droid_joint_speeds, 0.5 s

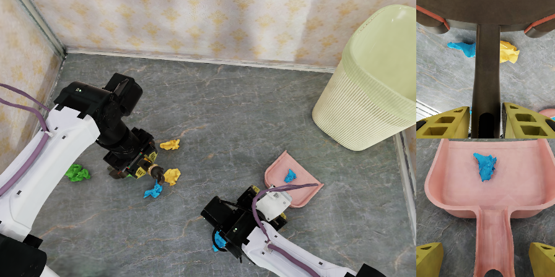R joints 52 106 55 -40 47 94, 276 -149 28, 57 -45 -68, -65 -76 -3, 67. L joints -11 109 98 -83 18 -71, 315 162 138, -14 -28 -95, 85 -52 3, 23. Camera 142 -1 757, 39 4 -92, 9 -100 0

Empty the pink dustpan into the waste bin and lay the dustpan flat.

[0.00, 0.01, 0.00, -0.01, 0.00, 0.01, 1.00, -0.19, -0.05, -0.03, 0.03, 0.03, -0.21, 1.00]
